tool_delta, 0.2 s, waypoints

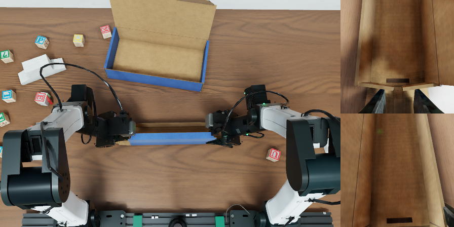R 147 878 231, -74 67 -2, -2 1 100, 64. L -121 877 223, 62 79 1, 3 -1 -100, 28. Camera 903, 2 95 32, 100 -2 0

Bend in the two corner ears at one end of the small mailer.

R500500500500500500499 L495486465507486504499
